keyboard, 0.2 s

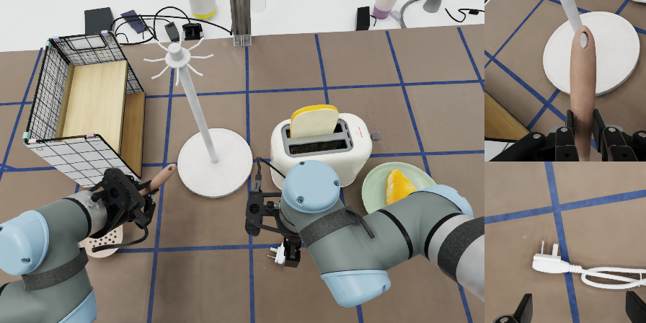R 69 716 151, 0 100 0, 14 0 99, 87. L -244 653 244, 29 75 59, 63 32 -71, 21. Camera 803, -5 90 42, 100 6 0

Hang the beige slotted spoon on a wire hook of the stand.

L> d6 r7 w1 i2 q2 l2 x21
